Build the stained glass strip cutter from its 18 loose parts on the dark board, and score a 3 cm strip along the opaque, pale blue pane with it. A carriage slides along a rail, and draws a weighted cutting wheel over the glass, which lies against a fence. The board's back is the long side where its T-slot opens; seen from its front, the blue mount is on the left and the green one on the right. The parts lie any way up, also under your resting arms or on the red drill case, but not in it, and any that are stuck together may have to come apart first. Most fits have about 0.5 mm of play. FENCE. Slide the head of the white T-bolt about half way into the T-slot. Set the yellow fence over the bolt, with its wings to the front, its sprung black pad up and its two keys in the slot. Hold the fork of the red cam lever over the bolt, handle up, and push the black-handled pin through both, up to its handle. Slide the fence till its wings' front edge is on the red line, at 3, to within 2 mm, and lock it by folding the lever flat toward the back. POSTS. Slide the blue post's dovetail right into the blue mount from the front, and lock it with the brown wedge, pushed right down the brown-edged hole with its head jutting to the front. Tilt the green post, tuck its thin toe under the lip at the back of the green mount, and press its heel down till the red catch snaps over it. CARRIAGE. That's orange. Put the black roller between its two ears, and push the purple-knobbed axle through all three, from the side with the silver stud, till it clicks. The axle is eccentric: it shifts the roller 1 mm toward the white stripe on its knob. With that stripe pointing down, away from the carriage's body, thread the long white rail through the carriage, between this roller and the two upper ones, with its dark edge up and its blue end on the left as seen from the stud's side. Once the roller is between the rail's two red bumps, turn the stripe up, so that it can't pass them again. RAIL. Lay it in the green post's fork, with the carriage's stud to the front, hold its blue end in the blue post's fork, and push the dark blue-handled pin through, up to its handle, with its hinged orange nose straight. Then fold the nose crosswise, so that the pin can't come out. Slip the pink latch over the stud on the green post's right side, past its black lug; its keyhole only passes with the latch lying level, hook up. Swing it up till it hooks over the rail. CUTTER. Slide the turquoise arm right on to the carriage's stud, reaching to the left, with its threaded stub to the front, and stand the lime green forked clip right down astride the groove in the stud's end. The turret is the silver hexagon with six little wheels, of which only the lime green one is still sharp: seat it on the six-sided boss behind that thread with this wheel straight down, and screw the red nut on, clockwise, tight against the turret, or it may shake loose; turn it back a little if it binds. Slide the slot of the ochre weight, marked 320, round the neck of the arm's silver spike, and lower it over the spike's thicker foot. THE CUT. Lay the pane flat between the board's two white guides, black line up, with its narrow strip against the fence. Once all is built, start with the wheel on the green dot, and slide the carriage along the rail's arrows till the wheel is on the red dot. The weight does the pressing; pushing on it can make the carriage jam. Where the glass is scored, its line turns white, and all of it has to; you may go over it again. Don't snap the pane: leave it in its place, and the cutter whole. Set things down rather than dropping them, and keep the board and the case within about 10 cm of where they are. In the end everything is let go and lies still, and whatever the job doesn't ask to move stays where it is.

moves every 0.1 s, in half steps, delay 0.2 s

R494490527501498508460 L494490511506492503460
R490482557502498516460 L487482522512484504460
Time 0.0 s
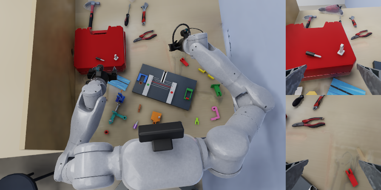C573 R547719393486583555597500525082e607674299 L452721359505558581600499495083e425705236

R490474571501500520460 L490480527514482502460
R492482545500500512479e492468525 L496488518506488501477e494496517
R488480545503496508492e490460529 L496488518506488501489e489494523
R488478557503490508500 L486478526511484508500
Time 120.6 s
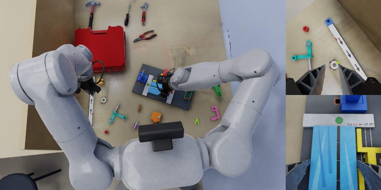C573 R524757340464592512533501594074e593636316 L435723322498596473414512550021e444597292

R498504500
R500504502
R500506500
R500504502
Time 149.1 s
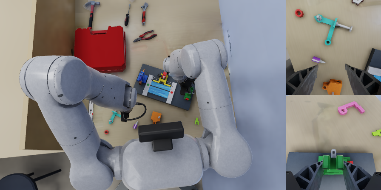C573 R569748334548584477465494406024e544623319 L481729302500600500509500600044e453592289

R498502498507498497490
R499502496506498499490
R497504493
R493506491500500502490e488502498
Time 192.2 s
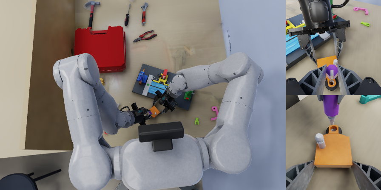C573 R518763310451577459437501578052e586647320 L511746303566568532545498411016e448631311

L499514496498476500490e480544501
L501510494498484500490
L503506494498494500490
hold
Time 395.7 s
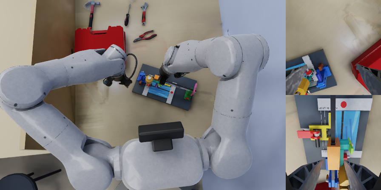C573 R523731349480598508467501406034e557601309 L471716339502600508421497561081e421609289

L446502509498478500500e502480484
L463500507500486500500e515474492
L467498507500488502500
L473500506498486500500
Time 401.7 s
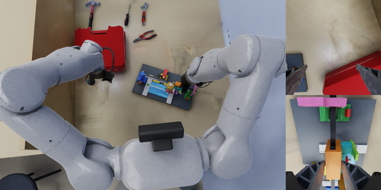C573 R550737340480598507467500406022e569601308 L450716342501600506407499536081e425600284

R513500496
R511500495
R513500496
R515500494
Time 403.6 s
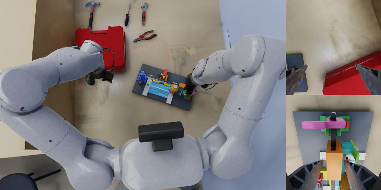C573 R556736338481598507467500406033e572599307 L450716342501600506407499536081e425600284

R512450498
R540446518502500500540
R569444538502500500540
R585442554502502498535
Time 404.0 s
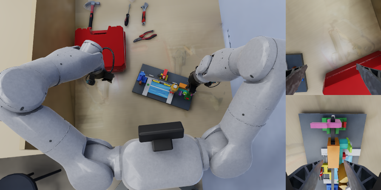C573 R559727337480598506467499405040e573593301 L450716342501600506407499536081e425600284

R585442554502502498516
R552464536504502501506
R520488515
hold
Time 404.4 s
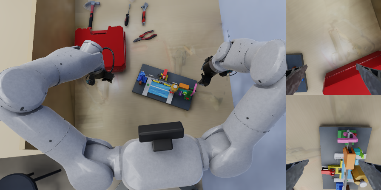C573 R573717346481598507467500405082e577590296 L450716342501600506407499536081e425600284

hold
hold
hold
hold
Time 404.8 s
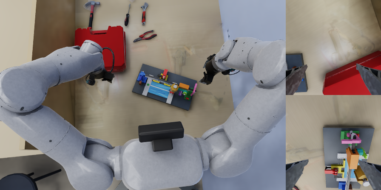C573 R574716347480598508467501406082e578590295 L450716342501600506407499536081e425600284

hold
hold
hold
hold
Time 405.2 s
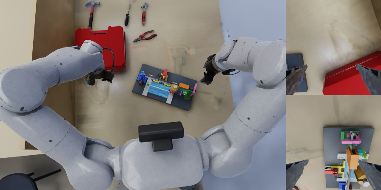C573 R574716346480598508467501406082e578590295 L450716342501600506407499536081e425600284

hold
hold
hold
hold
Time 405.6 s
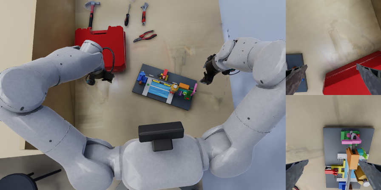C573 R575716347480598508467501406082e578590295 L450716342501600506407499536081e425600284

done
